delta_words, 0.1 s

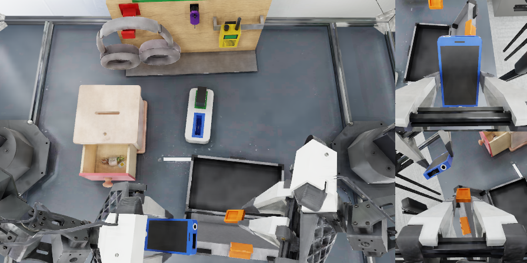R 79 471 13, -77 64 3, 32 35 88, 19. L -50 516 -16, 74 67 -3, -3 0 -100, 52. Camera 792, 1 96 30, 100 -1 0

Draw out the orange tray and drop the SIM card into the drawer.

R left 1 up 14 near 19 tipaway 9 ccw 8 close 15 L close 16
